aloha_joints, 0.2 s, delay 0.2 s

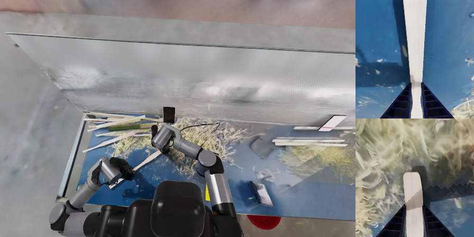R joints -90 -9 71 -54 -80 77 23, 400 91 20, 5 5 -100, -76 -65 -7, 26. L joints 0 59 -3 -136 61 88 -82, 262 254 26, 14 -16 -98, 76 65 0, 17. Camera 75 -14 1197, 43 1 -90, 6 -100 2
[0.006, 1.032, -0.057, -2.371, 1.070, 1.531, -1.426, 0.16, -1.574, -0.166, 1.240, -0.934, -1.396, 1.351, 0.398, 0.25]

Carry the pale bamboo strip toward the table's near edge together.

[0.047, 1.077, -0.002, -2.404, 1.145, 1.531, -1.349, 0.03, -1.553, -0.264, 1.248, -1.194, -1.373, 1.387, 0.647, 0.10]
